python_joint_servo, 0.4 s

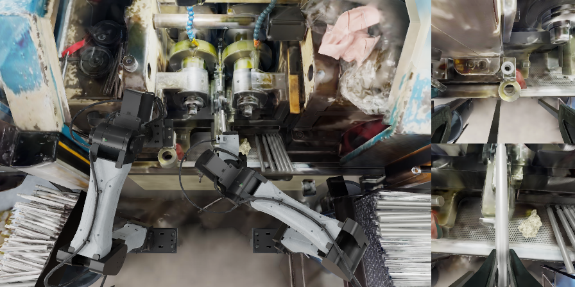R joints 55 73 59 -47 31 42, 244 -35 185, 65 4 -76, 8 -100 2, 12. L joints -15 78 98 -85 -7 -14, 275 176 308, 44 0 -90, 0 -100 0, 98. Camera -17 -1 1064, 32 0 -95, 0 -100 0
right.servo_j([0.958, 1.282, 1.026, -0.823, 0.540, 0.734])
right.gripper.move(0.012)
left.servo_j([-0.262, 1.365, 1.713, -1.478, -0.118, -0.237])
left.gripper.move(0.098)

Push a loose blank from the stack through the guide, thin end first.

right.servo_j([0.914, 1.303, 1.080, -0.763, 0.547, 0.673])
right.gripper.move(0.000)
